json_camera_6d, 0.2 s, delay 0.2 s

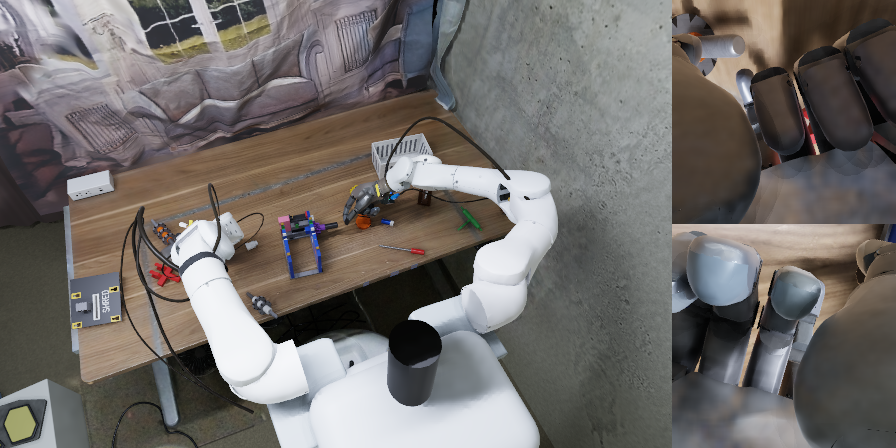R 35 -9 1400, -45 88 17, 2 20 -98, 29, tips -50 -146 232, -47 -183 231, -8 -128 156, 13 -124 144, 20 -139 139. L -516 67 1399, -27 -13 95, -59 81 -5, 32, tips -54 151 225, -52 190 225, -16 144 139, 0 148 130, 17 150 127. Camera 1238, 0 -55 -83
{"right": {"position": [0.035, -0.009, 1.400], "rotation": [0.895, 0.432, 0.108, 0.021, 0.202, -0.979], "gripper": 0.029, "thumb": [-0.050, -0.146, 0.232], "index": [-0.047, -0.183, 0.231], "middle": [-0.008, -0.128, 0.156], "ring": [0.013, -0.124, 0.144], "little": [0.020, -0.139, 0.139]}, "left": {"position": [-0.516, 0.067, 1.399], "rotation": [0.761, 0.577, 0.297, -0.589, 0.806, -0.055], "gripper": 0.032, "thumb": [-0.054, 0.151, 0.225], "index": [-0.052, 0.190, 0.225], "middle": [-0.016, 0.144, 0.139], "ring": [0.000, 0.148, 0.130], "little": [0.017, 0.150, 0.127]}}

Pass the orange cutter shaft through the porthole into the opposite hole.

{"right": {"position": [0.035, -0.009, 1.399], "rotation": [0.895, 0.433, 0.107, 0.020, 0.202, -0.979], "gripper": 0.032, "thumb": [-0.049, -0.146, 0.232], "index": [-0.047, -0.183, 0.231], "middle": [-0.008, -0.128, 0.156], "ring": [0.013, -0.124, 0.144], "little": [0.020, -0.139, 0.139]}, "left": {"position": [-0.517, 0.068, 1.413], "rotation": [0.762, 0.578, 0.293, -0.590, 0.806, -0.056], "gripper": 0.034, "thumb": [-0.054, 0.151, 0.225], "index": [-0.052, 0.189, 0.225], "middle": [-0.016, 0.144, 0.139], "ring": [0.000, 0.148, 0.130], "little": [0.017, 0.150, 0.127]}}
